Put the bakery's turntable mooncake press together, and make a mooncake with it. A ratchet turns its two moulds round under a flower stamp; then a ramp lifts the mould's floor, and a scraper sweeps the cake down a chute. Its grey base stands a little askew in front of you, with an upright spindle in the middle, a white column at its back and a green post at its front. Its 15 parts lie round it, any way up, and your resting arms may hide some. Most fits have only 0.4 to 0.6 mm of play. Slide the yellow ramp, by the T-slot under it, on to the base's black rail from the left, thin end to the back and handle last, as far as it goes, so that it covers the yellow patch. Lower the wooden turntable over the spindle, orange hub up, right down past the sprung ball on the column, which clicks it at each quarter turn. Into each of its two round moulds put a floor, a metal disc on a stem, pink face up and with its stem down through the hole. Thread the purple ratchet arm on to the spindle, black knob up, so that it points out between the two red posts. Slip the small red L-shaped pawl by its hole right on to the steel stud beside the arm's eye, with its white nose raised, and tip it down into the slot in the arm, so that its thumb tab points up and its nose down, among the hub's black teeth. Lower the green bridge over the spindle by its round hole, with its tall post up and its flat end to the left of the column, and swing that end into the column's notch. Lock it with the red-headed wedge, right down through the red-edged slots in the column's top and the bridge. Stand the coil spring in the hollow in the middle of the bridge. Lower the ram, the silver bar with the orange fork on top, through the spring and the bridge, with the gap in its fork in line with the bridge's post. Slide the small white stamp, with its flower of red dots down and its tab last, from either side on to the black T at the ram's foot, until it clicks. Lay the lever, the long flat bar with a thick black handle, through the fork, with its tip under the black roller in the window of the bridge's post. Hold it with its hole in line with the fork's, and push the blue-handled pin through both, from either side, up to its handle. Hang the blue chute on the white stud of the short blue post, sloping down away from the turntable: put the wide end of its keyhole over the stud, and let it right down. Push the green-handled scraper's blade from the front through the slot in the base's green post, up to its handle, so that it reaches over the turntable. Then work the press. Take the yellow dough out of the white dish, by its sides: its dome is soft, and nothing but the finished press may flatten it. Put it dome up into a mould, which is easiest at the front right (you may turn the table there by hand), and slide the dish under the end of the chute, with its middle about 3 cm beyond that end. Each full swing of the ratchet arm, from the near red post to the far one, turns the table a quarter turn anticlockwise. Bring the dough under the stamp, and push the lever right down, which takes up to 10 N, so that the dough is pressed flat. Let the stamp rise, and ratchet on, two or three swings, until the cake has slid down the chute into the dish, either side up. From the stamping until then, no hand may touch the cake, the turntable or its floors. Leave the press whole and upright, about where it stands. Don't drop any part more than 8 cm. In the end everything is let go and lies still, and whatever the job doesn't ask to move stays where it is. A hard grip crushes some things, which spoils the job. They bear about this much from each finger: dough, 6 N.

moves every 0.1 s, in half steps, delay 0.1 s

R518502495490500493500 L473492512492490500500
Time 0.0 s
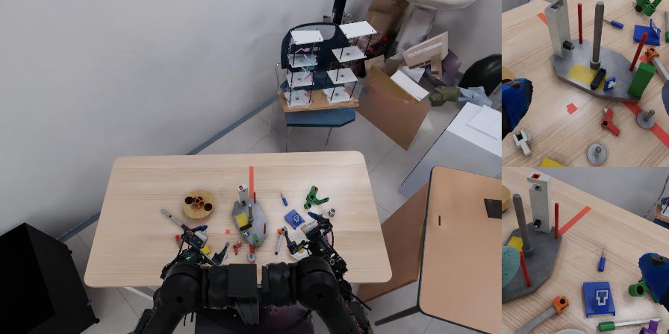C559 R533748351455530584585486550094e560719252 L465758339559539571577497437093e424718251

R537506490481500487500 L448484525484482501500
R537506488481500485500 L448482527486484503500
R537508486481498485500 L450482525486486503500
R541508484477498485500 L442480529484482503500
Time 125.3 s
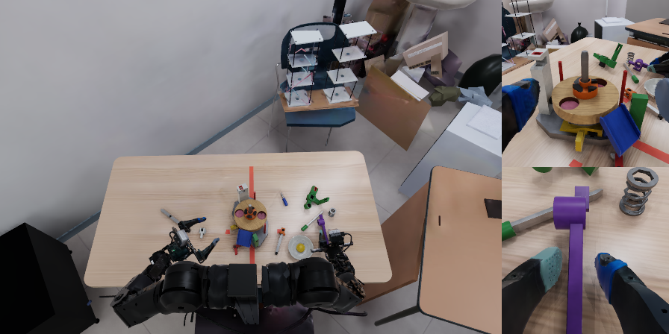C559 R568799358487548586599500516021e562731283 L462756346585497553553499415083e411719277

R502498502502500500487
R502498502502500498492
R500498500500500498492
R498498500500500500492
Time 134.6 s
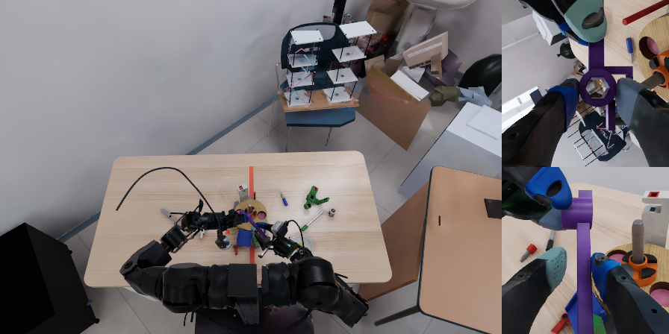C559 R495756349422515561562521575021e564728274 L491753356581552526445583507026e413720299

R564502464508498502520 L501498516480472491490
R572512472514496503520 L497500520482472493490
R563518486512498499511 L499496512486480493490
R564516498516500499523 L502498504484482491490
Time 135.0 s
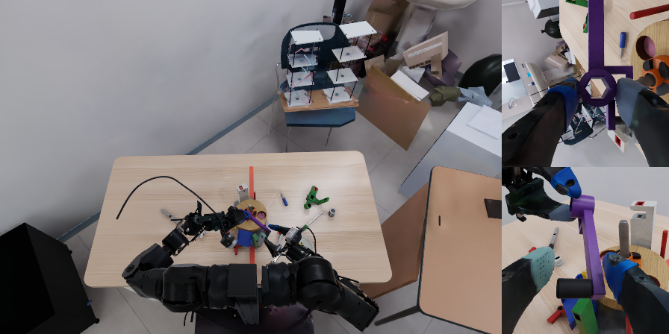C559 R506755345421505561561517578040e568724272 L491754358579551534451586485026e414722297

R570512502524498503522 L504498508481476489490
R556514507516500499512 L504498506486482493490
R555510511518500501523 L504498506486482493490
R564504506526498505522 L501498510480476491490
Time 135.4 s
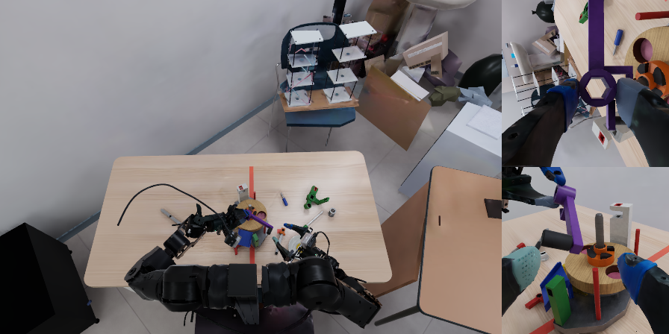C559 R517756344420495560560508580067e569723274 L491754360576552539459585468026e415724295

R551510511516502501512 L502498504486484493490
R519504511 L502496506486482491490
R500498504 L501498510479474489490e506506500
Re507494510 L503498510477472489490e506506502
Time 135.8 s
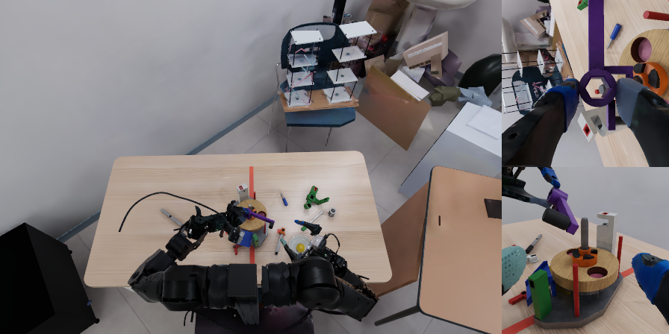C559 R525757345421489560560501580083e569725278 L490755361573552544470582452026e417726294

Re509492511 L504500508477474491490
R504498502 L506498508477474489490
R506496504 L503496510477472489490
L501498510477472489490e510508505
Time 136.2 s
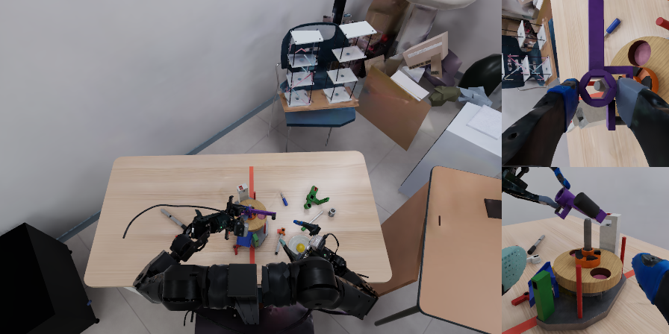C559 R524757345420489559559501581083e569724279 L490756363567556549488574434026e420729293

L503498510479472489490e506502508
L501500510478472493490
L503496510479472489490
L505494512479472487490e516508509
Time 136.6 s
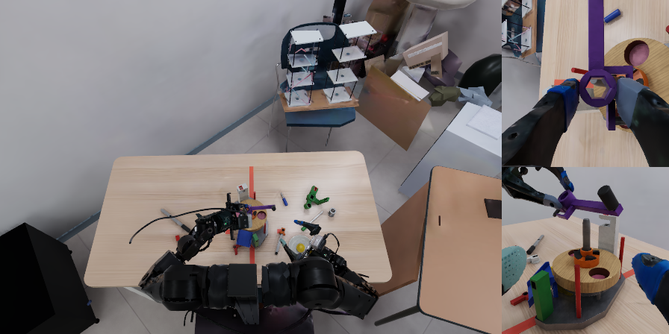C559 R524757345420489559559501580084e570724279 L490757364560560553508561421026e424731294

L501498512477472489490e509502515
L501498512478474491490
L503498510479472489490
L503496512477470489490
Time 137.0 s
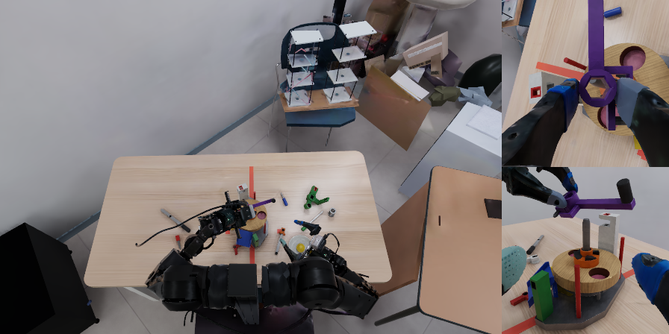C559 R524757345420489559559501580084e570724279 L490758365554565553529545416026e428733296

L501498514477470489490e517504519
L501496514479470487490e515502519
L499500512478472491490
Re506494508 L503502510477472489490
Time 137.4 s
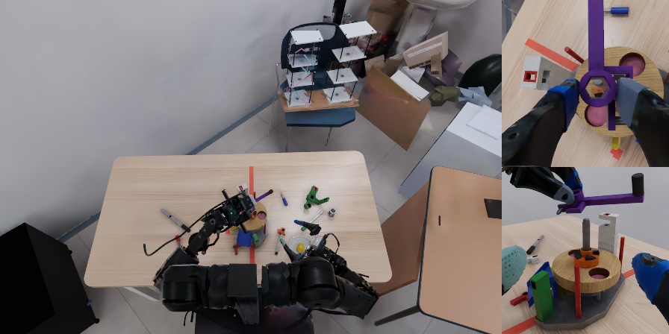C559 R524757345420489559559501580084e570724279 L490758366548570553550528418026e432735298

Re508494508 L501498516477470489490
L501498514477470489490
L501496514477470489490
L501498514477470489490
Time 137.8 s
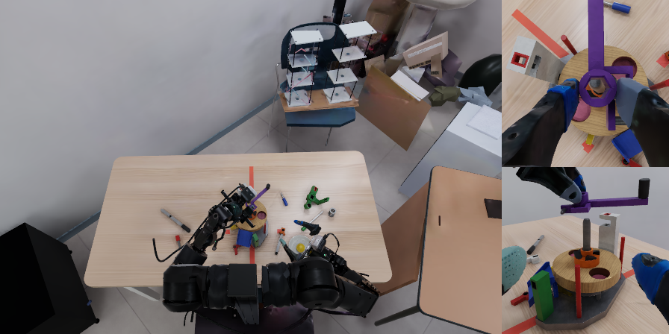C559 R524757345420489559559501580084e570723280 L491758367543576550567510427026e439737301

L501498514477470489490
L502504508486482491490
L500510506494492496490
L498514504496496498490e486496503
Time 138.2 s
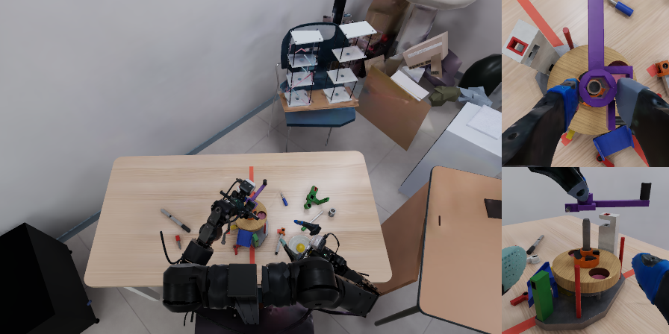C559 R524757345420489559559501580084e571723280 L492758368540579547578498437026e444737304

L500516502496496498490e484494503
L498516502
L498510500
hold
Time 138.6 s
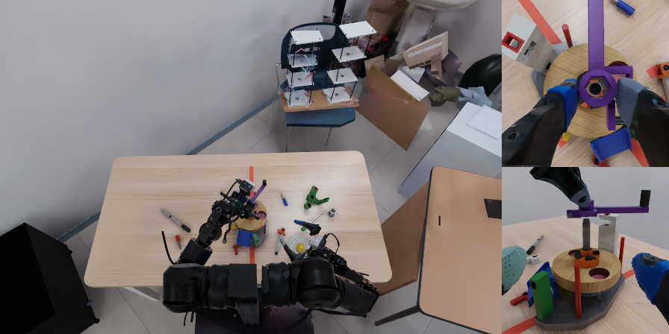C559 R524757345420489559559501580084e571723280 L492761368540579546579495439026e443737304

hold
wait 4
L502506498
L502512496500500504490
L502514496500500506490
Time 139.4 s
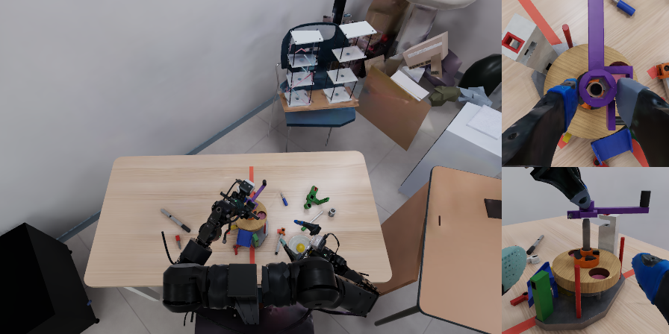C559 R524757345420489559559501580084e571723280 L492761368540579546579496439026e443737304

L502514498
L500514500
L498516498
L498516498
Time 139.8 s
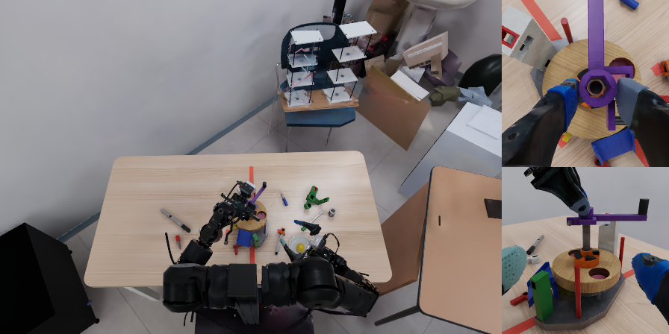C559 R524757345420489559559501580084e571723280 L492764368538580546579497439026e442737303

L500516498e492498502
L500514498e492496504
L498516498
L500516498
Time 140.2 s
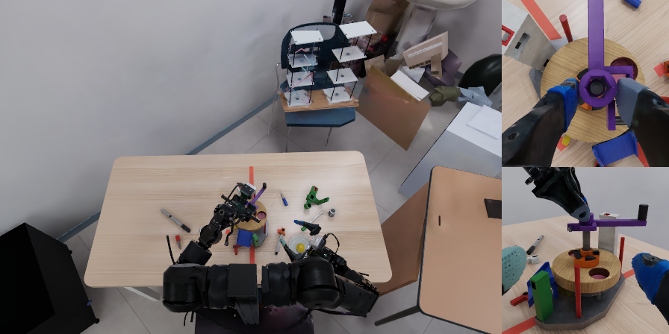C559 R524757345420489559559501580084e571723280 L492767368538580547579498439026e441737303

L500514498
L498514498
L500516498
L500516498
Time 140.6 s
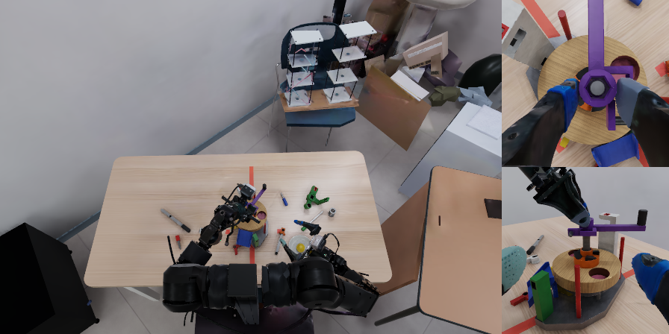C559 R524757345420489559559501580084e571723280 L492769368538580546580497440026e441737302

L500516498
L500516498
L502514496
L502514496
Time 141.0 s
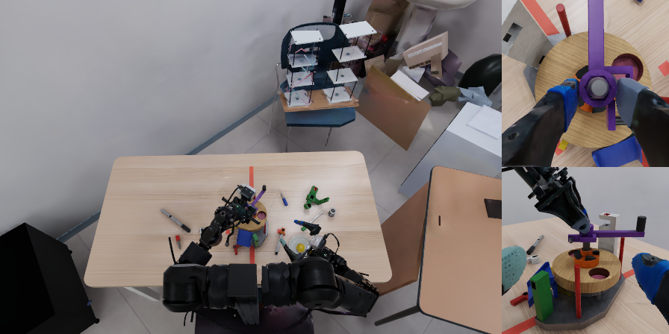C559 R524757345420489559559501580084e571723280 L492772368538580546580497440026e441737302

L502516496
L500516498
L500516496
L502516496
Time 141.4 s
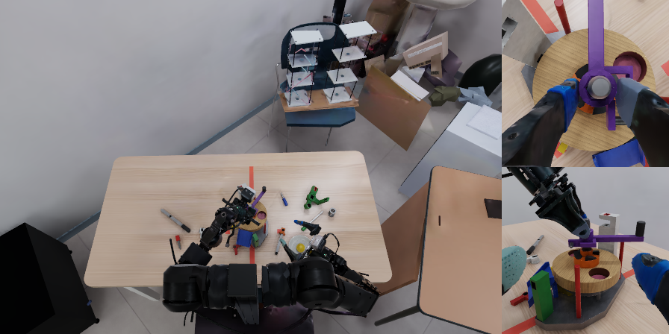C559 R524757345420489559559501580084e571723280 L492774368538580547580497440026e441738301

L502514496
L502516498
L502518496
L500516496
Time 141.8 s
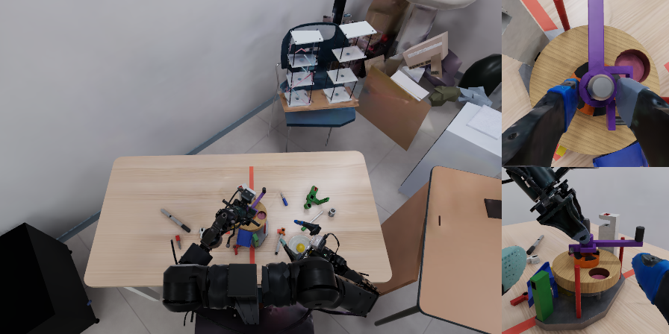C559 R524757345420489559559501580084e571723280 L492777368538580547580497440026e442738301

L500508496
L500506496
L500506496
L500506496
L500506496
L500506496
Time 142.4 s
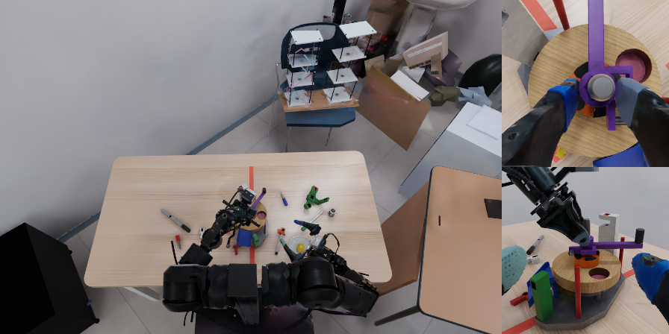C559 R524757345420489559559501580084e571723280 L492777368538580547580498440026e442738300

L500500500
hold
hold
hold
hold
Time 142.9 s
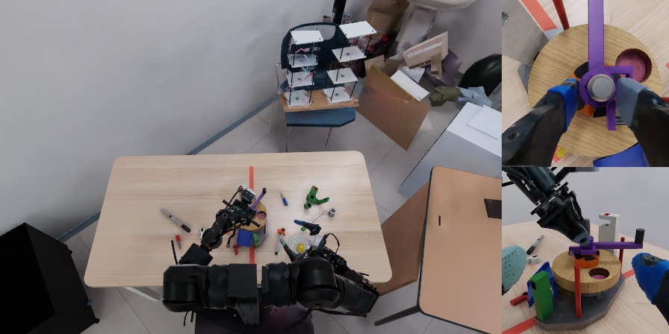C559 R524757345420489559559501580084e571723280 L492777368538580547580498439026e442738301

L500500500500500500515
L500500500502500500515
L500500500502500498510
hold
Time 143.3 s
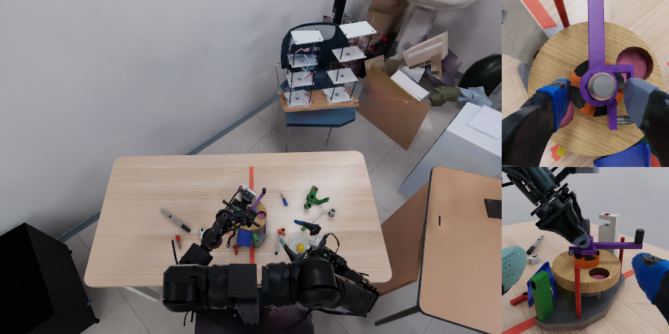C559 R524757345420489559559501580084e571723280 L492778368538580547580498439038e442738301

hold
hold
hold
hold
hold
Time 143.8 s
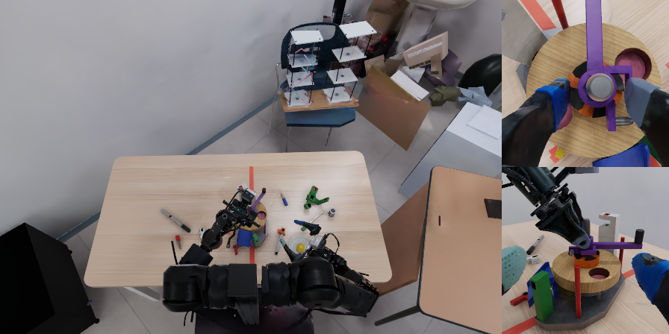C559 R524757345420489559559501580084e571723280 L493778368538580547579498439039e442738300

hold
L491482487
L483464477
L472468464498506504500
L467482452494514508500
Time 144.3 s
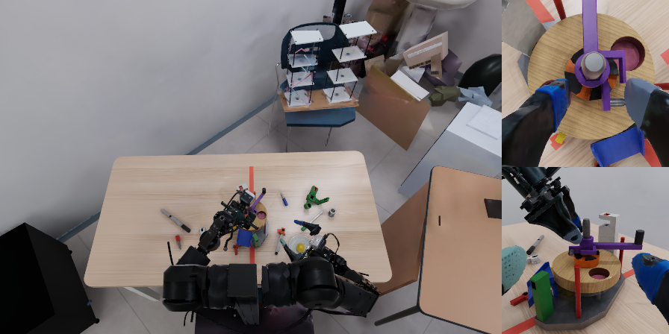C559 R524757345420489559559501580084e571723280 L490774364538581545578498438039e439738298

L465512448489520513506
L469532452489524515506
L482526471493514510500
L484530467491516512500
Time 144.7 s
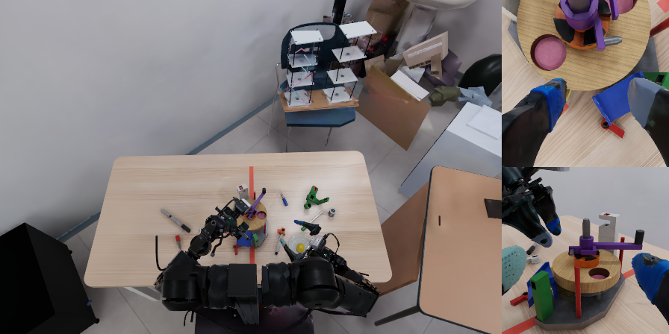C559 R524757345420489559559501580084e571723280 L483777355536587535570500428044e432736295

L478538457489522515500
L482528469491516510500
L482530467489516509510
L476538459489522515510
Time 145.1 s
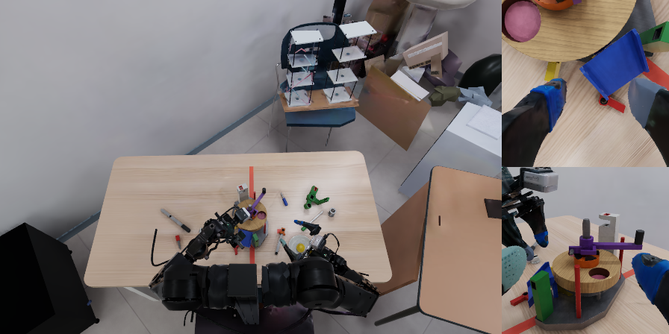C559 R524757345420489559559501580084e571723280 L479782348533591525560500420046e429735293

L482530469491514512505
L482528473491512510500
L482528473493514510500
L480528471491514512500
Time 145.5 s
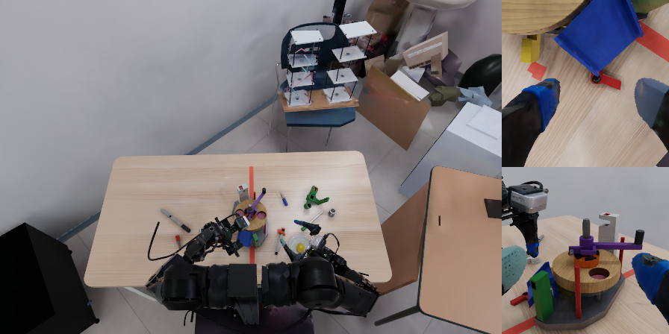C559 R524757345420489559559501580084e571723280 L475788341528595515551499414053e427734293

L487520479494510508500
L493518490498508506500
L494520494498506504500
L498518494
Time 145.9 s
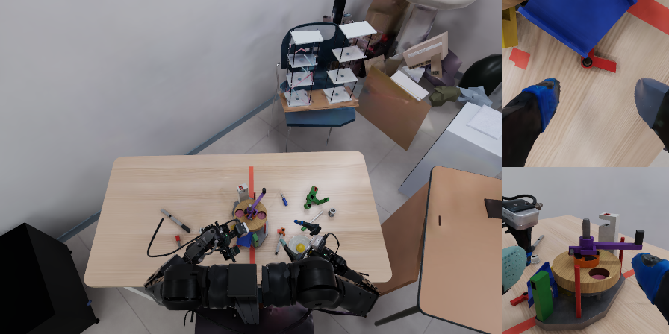C559 R524757345420489559559501580084e571723280 L473792337524597510544498410053e426733292

L498516496498502502500
L498514496498504502500
L500514496500504502500
L502514496500504502500
